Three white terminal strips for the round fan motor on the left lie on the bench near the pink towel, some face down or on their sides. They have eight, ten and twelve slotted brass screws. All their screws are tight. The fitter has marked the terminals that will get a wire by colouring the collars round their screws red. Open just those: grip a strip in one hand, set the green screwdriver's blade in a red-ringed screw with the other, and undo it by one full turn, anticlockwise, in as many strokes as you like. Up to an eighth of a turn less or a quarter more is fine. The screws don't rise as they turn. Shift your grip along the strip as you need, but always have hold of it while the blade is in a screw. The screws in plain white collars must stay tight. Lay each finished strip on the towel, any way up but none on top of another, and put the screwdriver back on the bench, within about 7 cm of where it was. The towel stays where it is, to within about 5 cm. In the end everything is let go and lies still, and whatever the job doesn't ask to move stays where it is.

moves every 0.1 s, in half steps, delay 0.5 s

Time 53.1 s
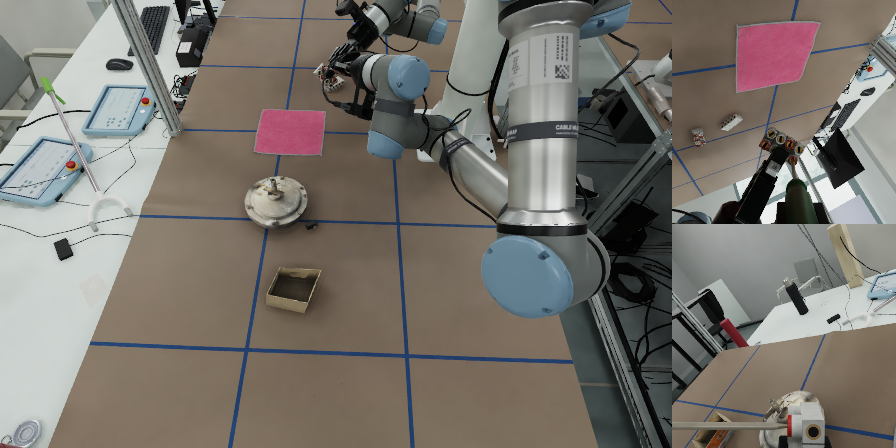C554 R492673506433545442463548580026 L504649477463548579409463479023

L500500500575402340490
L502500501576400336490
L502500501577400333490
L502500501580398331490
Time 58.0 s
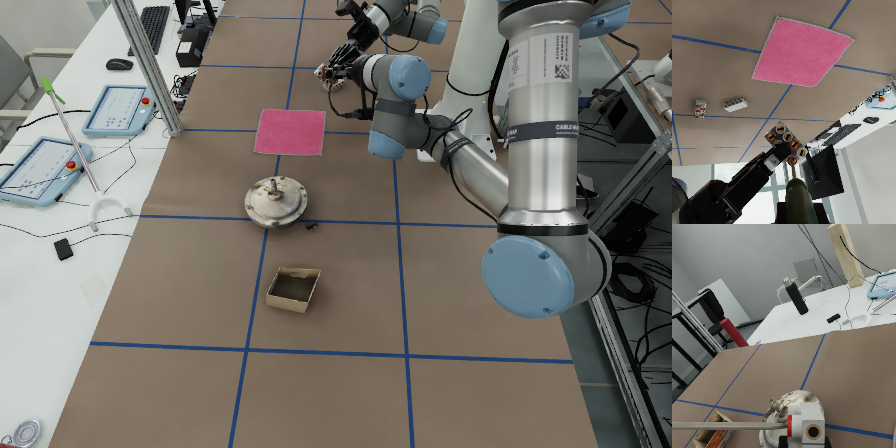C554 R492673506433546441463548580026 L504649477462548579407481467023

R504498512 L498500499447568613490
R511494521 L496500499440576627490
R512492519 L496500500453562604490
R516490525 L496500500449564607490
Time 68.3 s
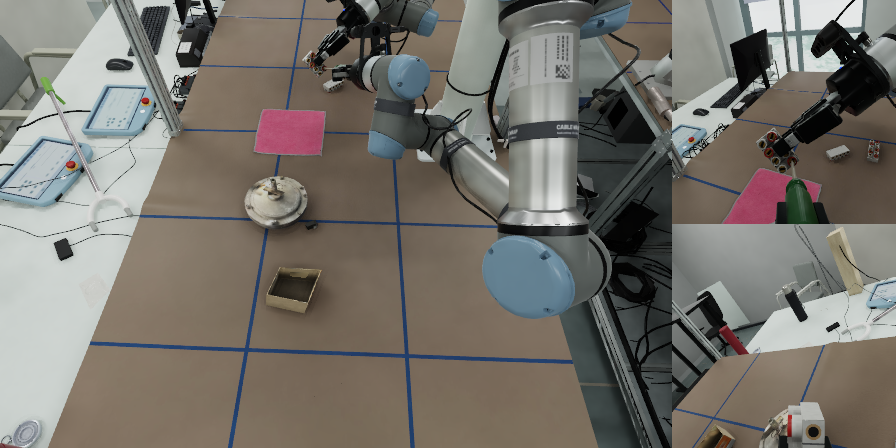C554 R484664508433546442463548580026 L504649477463548579592506539023

L499498502607362271490
L499498502610360268490
L499498502612358264490
L499498502612356262490
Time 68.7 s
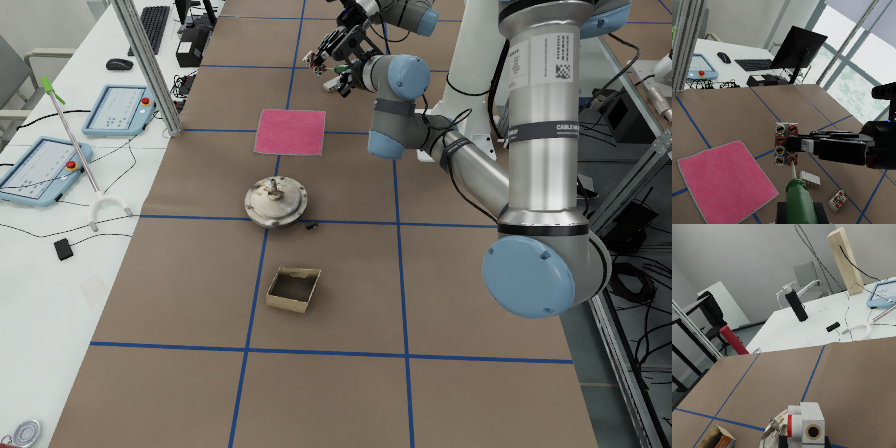C554 R484664508433546442463548580026 L504649477463548579560448560023

L499498502614354259490
L499498502599374292490
L499498502584392322490
L499500502569412355490
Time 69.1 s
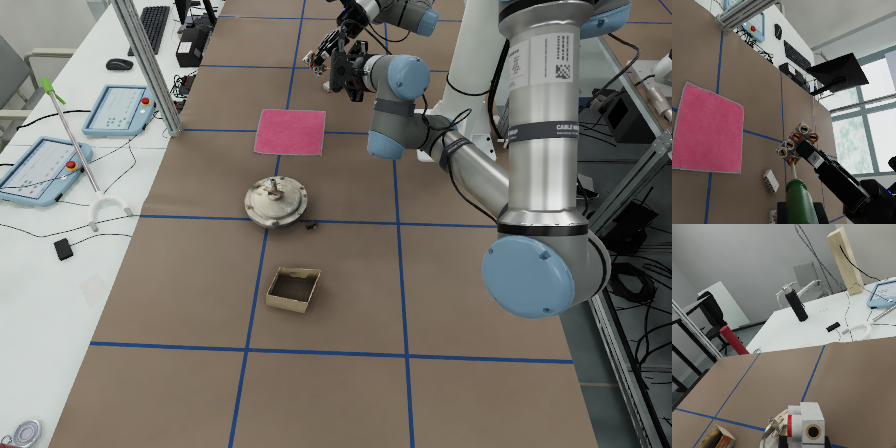C554 R484664508433546442463548580026 L504649477463548579500415552023

L499500502553432387490
L499500502538452420490
L499500502523470449490
L502500501512484473490
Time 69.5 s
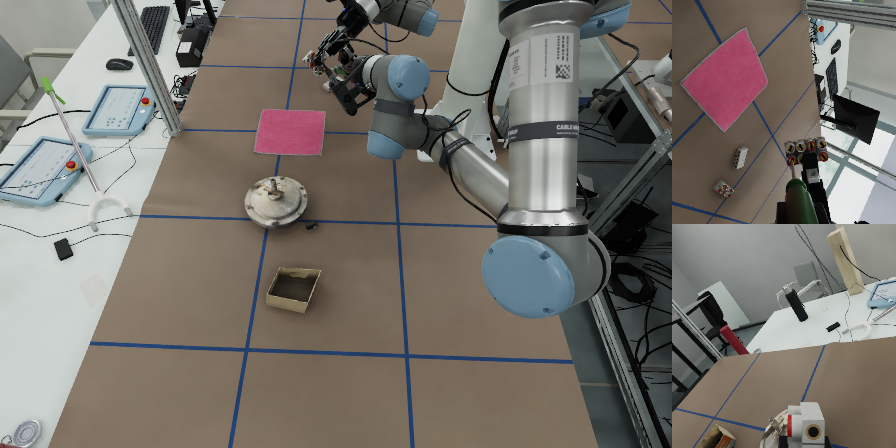C554 R484664508433546442463548580026 L504649477463548579440422519023

L502500501507492488490
L502500501502496494490
hold
hold
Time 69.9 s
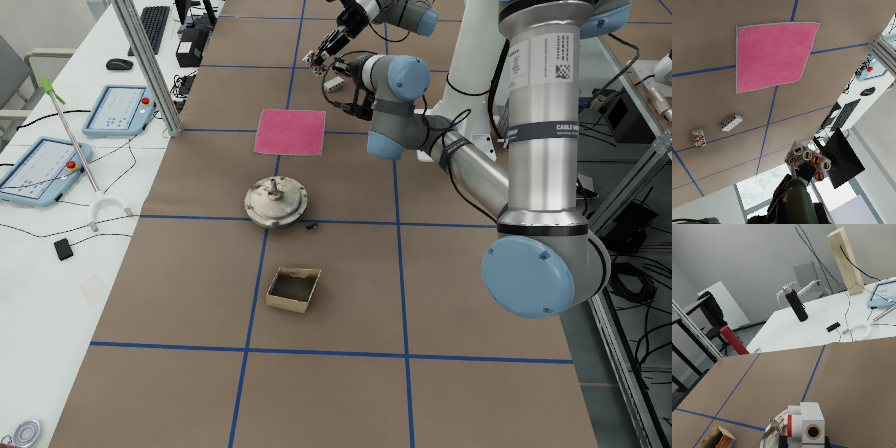C554 R484664508433546442463548580026 L504649477463548579410459483023

hold
hold
hold
R496502505 L499500502496506511490
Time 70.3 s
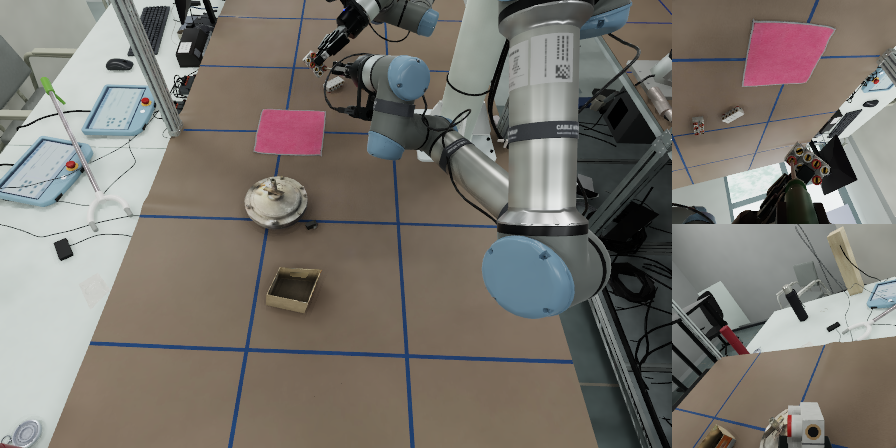C554 R484664508433546442463548580026 L504649477463548579408467477023

R495504509 L499500502490514522490
R493506512 L499498502488518527490
R492508516 L499498502486520531490
R490510515 L499498502486520533490
R490508515 L500498500485522535490
R491508514 L500498500472538562490
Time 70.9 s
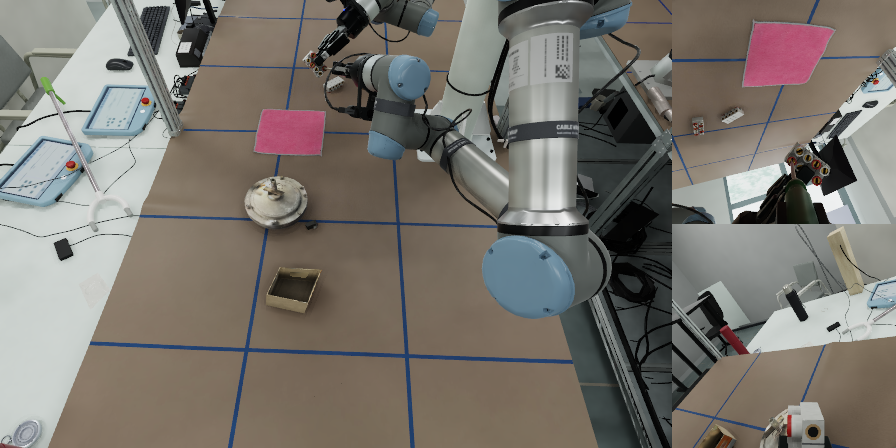C554 R484664508433546442463548580026 L504650477462548579409466477023

R491508514 L500498500458554589490
R491508514 L500498500447568615490
R491510514 L500498500440578631490
R491510512 L499498502436584638490
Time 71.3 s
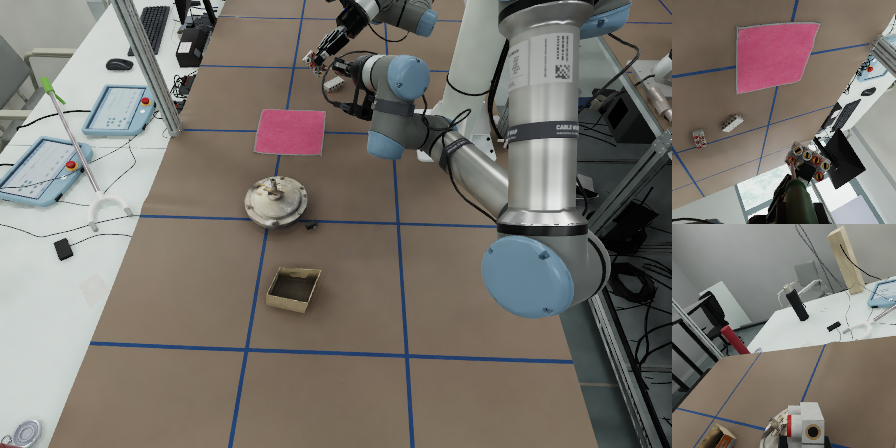C554 R484665509433545441463548579026 L504650477463548579412454487023

R491510512 L501498503434586642490
R491510512 L501498503433588646490
R491510512 L501498503432590648490
R491510512 L501496503429592651490
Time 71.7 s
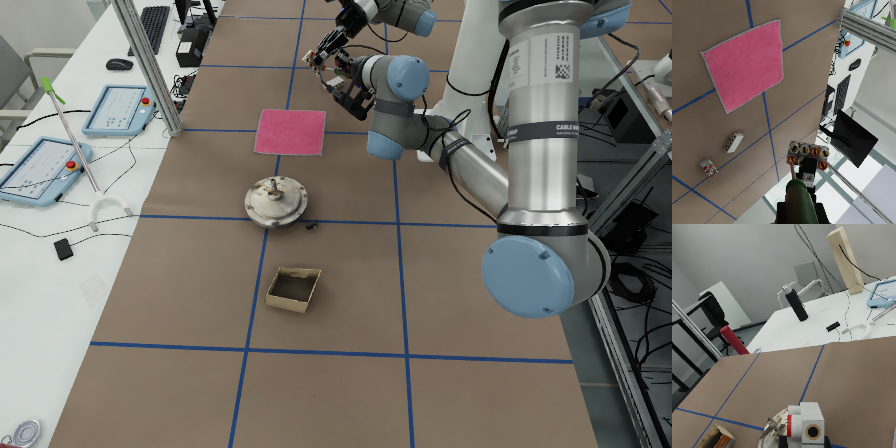C554 R484665510433545441463549579026 L504650477463548579431428512023

R491510512 L501496503427594654490
R491510512 L501496503427596656490
R491510512 L501496503425598660490
R491510512 L501496503425600662490
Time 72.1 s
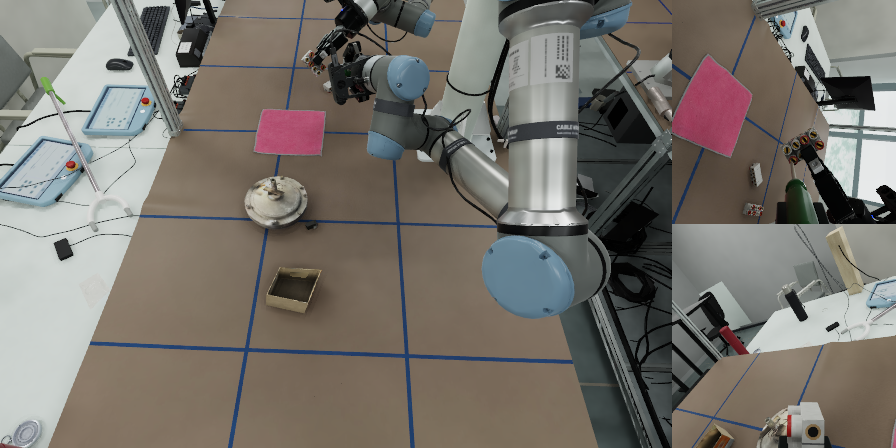C554 R483666511433545441463549579026 L503650477463548579488413547023

R491508512 L502496501423600666490
R491508512 L502496501423602667490
R491508512 L502496501421604671490
R491508512 L502496501420606675490
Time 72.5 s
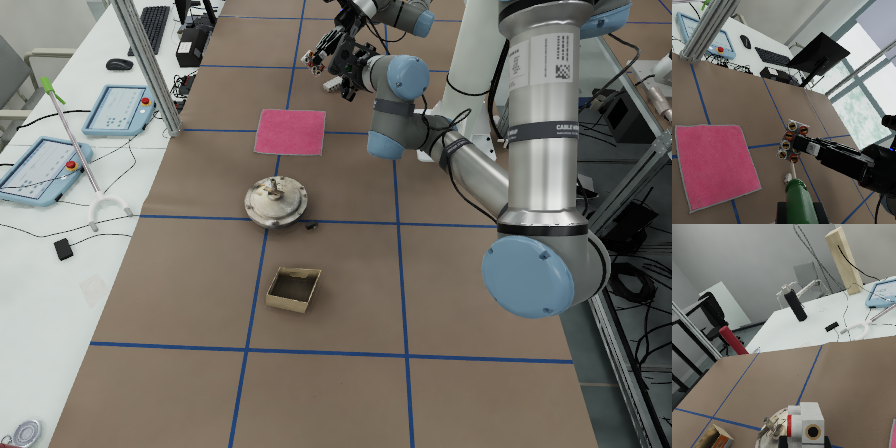C554 R483666511433545441463549579026 L503650477463548579551439561023

R492508510 L502498501417608676490
R492508510 L502498501416608680490
R492508510 L501498503415610682490
R492510510 L501498503414612686490
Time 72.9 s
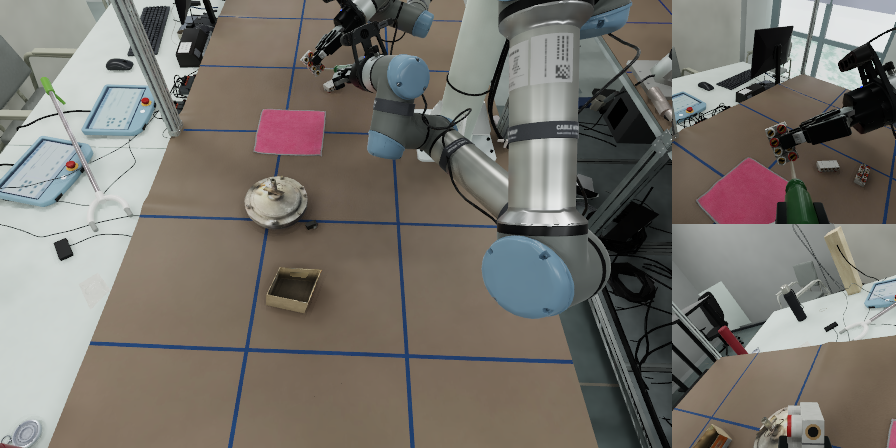C554 R482667512433545441463549579026 L504649477463548579589494545023

R492510510 L501498503413614687490
R495508509 L501498503412616691490
R495508509 L502496501411618693490
R495506507 L502496501425598662490
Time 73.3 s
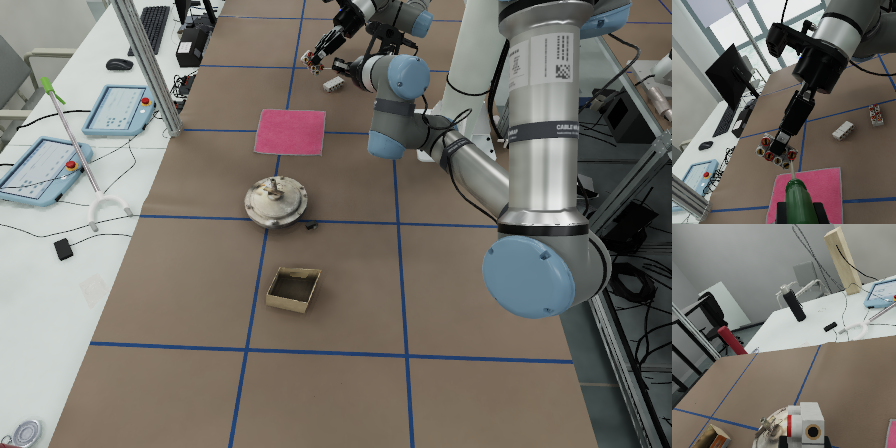C554 R482667513433545441463549579026 L504649477463548579585552508023

R495506507 L502498501441578630490
R494504504 L502498501455558596490
R495504502 L500498500469540565490
R497502503 L500500500482522536490
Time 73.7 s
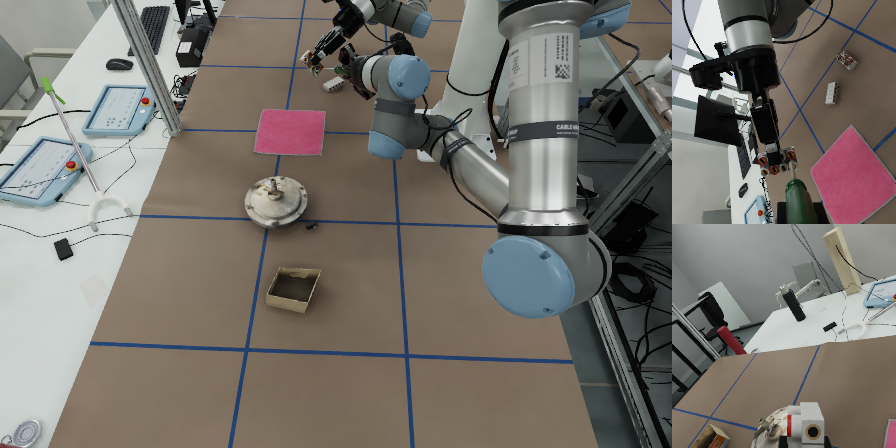C554 R482668514433545441463549579026 L504650477463549579540585466023

L500500500491512518490
L499498502497506509490
hold
hold
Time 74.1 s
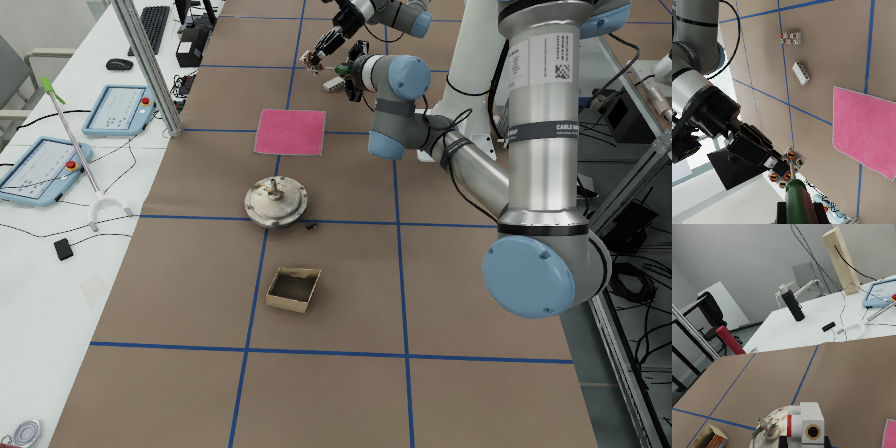C554 R481668514433545441463548579026 L504649477463548579481580443023

hold
hold
hold
hold
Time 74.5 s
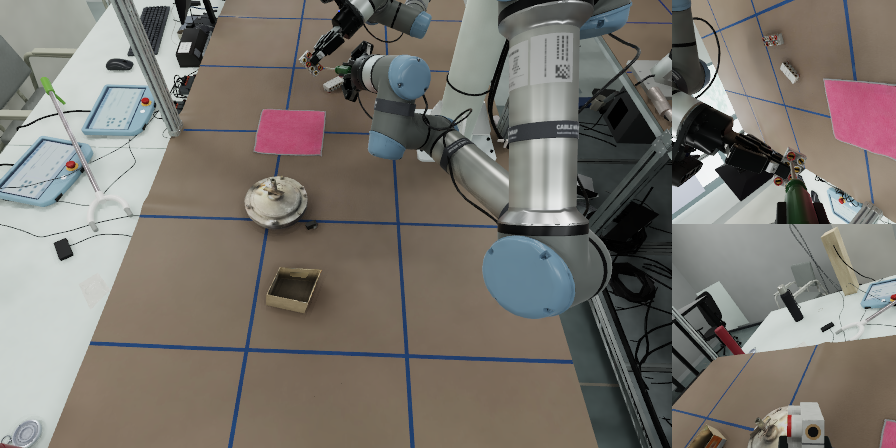C554 R481668515433546442463548580026 L504650477463549579468573440023

R499512497501500496490
R489550494506502485490
R477606493511508466490
R461668501518518445490
R451722516524530424490
R447760544531548405490
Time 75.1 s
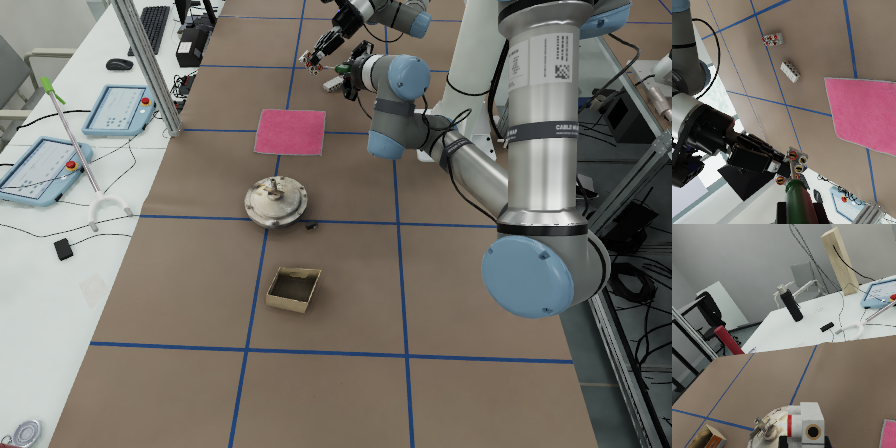C554 R481668515433546442463548580026 L504649477463548579467573440023

R459708542525542422490
R463712570528556414490
R471704594529570411490
R477702618534588404490
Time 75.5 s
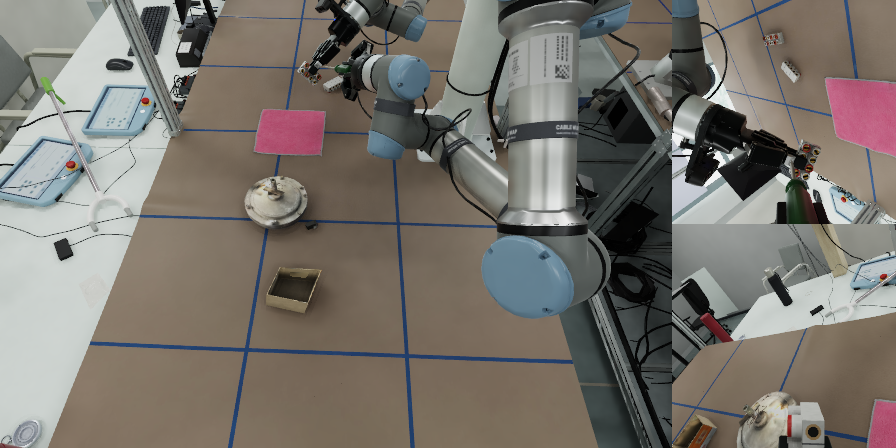C554 R479679514437556445471549583026 L504649477463548579467573440023

R486684634536600403490
R495650633535602411490
R503610617532594425490
R505572589525574443490
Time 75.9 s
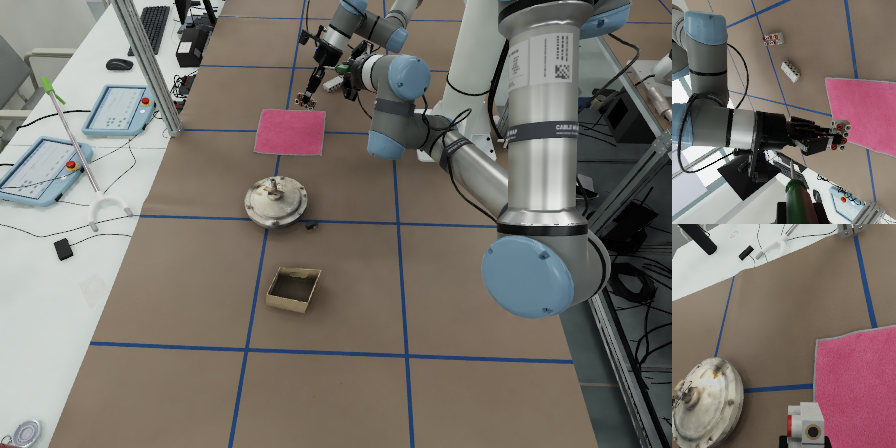C554 R474707519454581463504543590026 L504649477463548579467573440023

R504542557518550464490
R503520533510530480490
R500510517506516489490
R499504508502508494490
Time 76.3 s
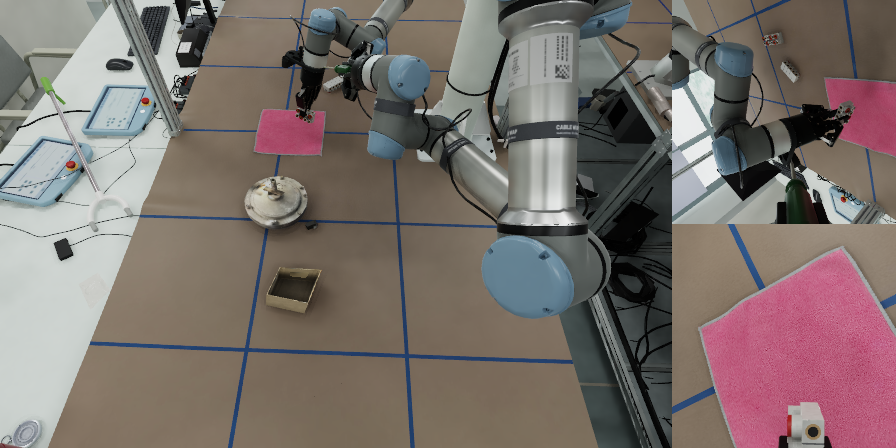C554 R472730534481598489550519584026 L504649477463548579467573440023

hold
hold
hold
hold
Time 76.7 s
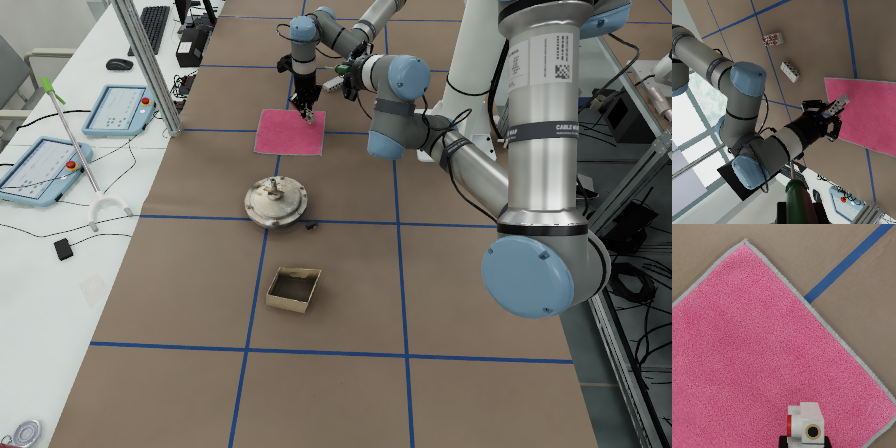C554 R472737542498600500571501570026 L504649477463548579467573440023

hold
hold
hold
hold
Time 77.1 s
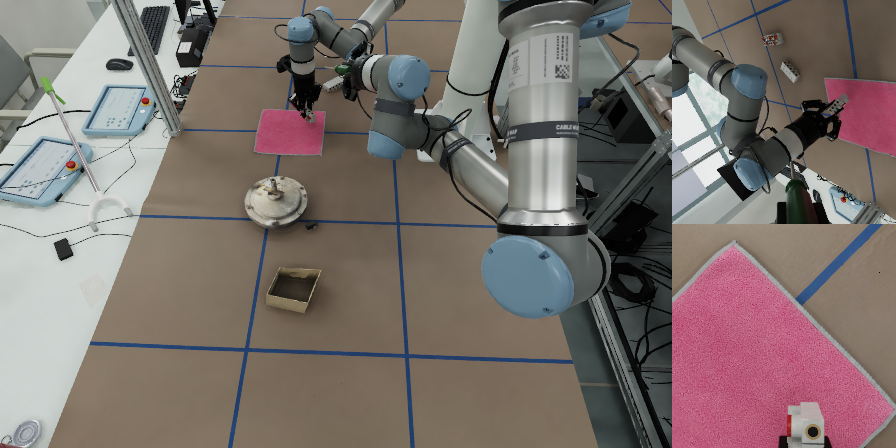C554 R472737543500600501573499568026 L504649477463548579467573440023

R501512498
R501538498
R501552498
R503546499
R503534497
R503520497
R503512497
R505506498
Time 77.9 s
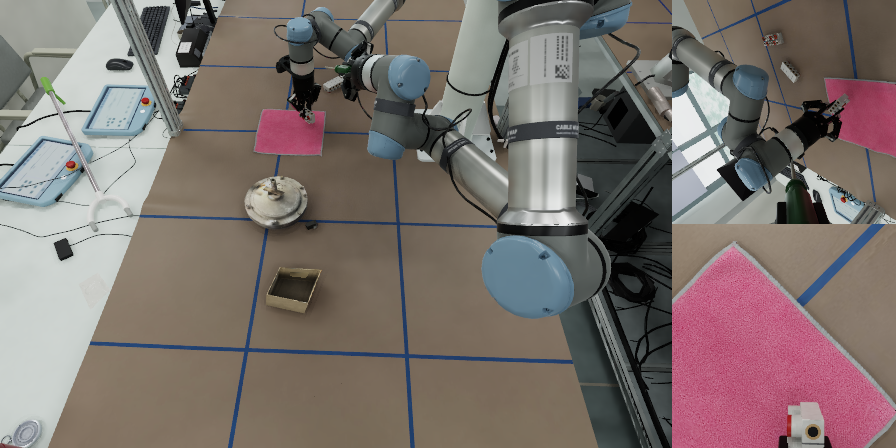C554 R472739543500600501573499568026 L504649477463548579467573440023

R505504498
R505504498
R503502499
hold
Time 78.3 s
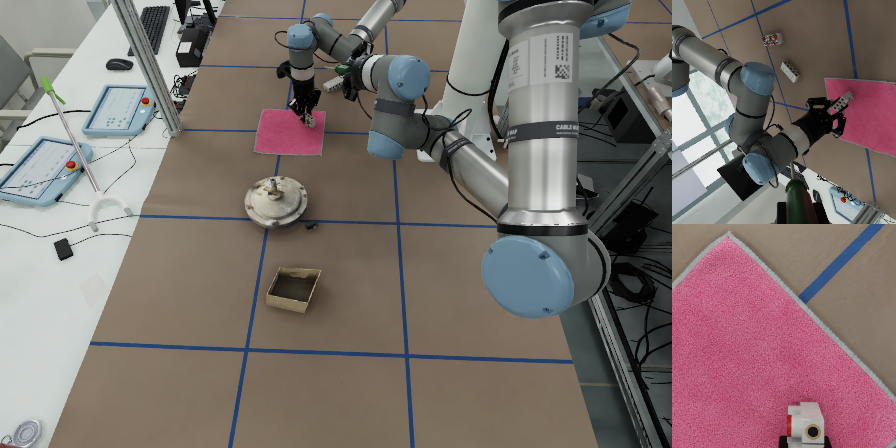C554 R472743543500600501573500568026 L504649477463548579467573440023

hold
hold
hold
R499498502500500500534
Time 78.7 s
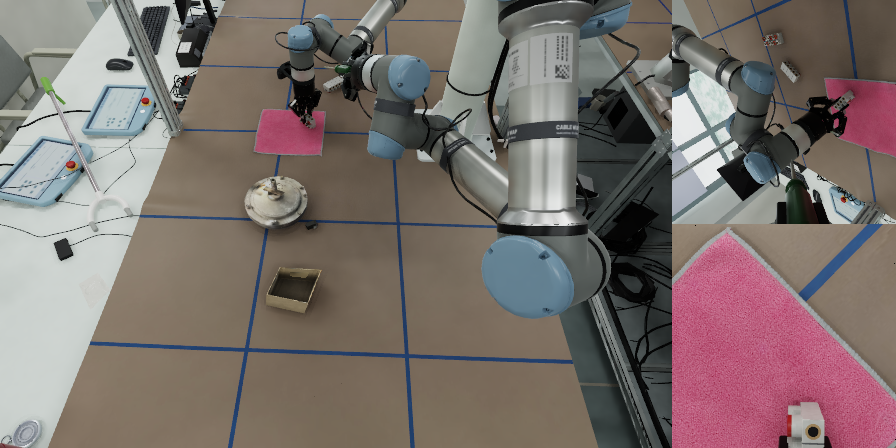C554 R472744543500600501573499568026 L504649477463548579467573440023

R499498502500500500534
R499498502500500500534
R499500502500500500534
R500490500500500500533
R499482502500500500518
R499472502
